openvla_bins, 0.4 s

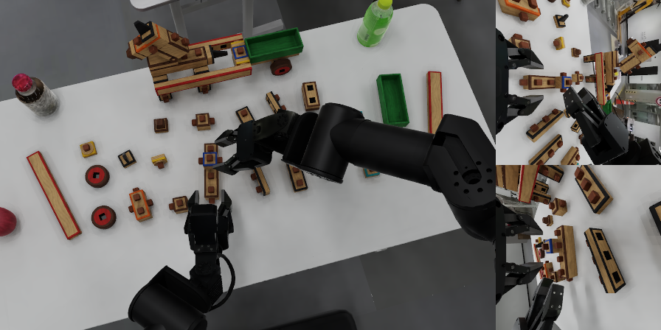R -57 -21 992, -72 22 66, -3 94 -34, 50. L -81 70 1000, -3 -69 72, 100 -3 2, 49. Camera 1045, 0 -28 -96

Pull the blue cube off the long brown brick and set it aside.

127 128 131 139 127 117 119 128 128 128 128 128 128 119
